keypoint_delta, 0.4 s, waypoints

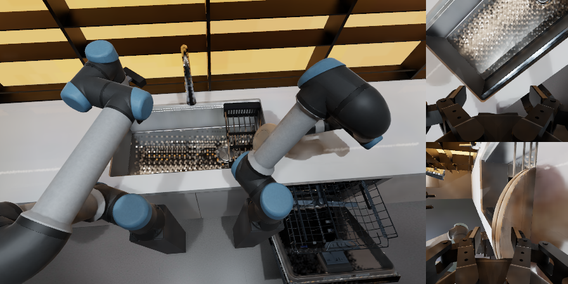R 317 955 581, -96 26 -7, 26 96 2, 43. L -310 711 510, -2 100 -1, 81 1 -59, 85. Camera 1027, 0 87 48, 100 0 0

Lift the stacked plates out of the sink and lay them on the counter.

R500500500510540501489460499 L500500500
